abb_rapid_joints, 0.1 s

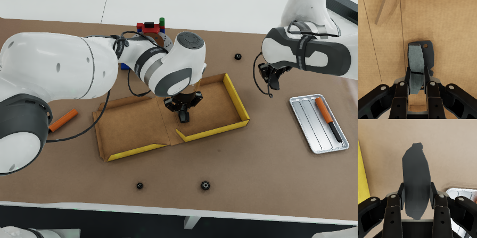R joints -6 11 15 -116 -10 128 -4, 585 -331 111, 3 -8 -100, 33 -94 9, 38. L joints -32 24 -15 -107 10 130 -68, 470 -14 35, -1 1 -100, 33 -94 -2, 21. Camera -9 7 837, 49 -1 -87, 4 -100 4
T_ROB_R: MoveAbsJ [-6.3,10.6,15.1,-115.9,-9.8,127.9,-3.6], vmax, fine, tool0;
T_ROB_R: g_MoveTo 37.9;
T_ROB_L: MoveAbsJ [-31.9,24.4,-14.9,-107.0,10.0,130.3,-68.4], vmax, fine, tool0;
T_ROB_L: g_MoveTo 21.1;

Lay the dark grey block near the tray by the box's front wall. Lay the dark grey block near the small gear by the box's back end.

T_ROB_R: g_MoveTo 0.1;
T_ROB_L: MoveAbsJ [-31.8,25.1,-14.7,-107.8,10.1,132.6,-68.4], vmax, fine, tool0;
T_ROB_L: g_MoveTo 0.3;
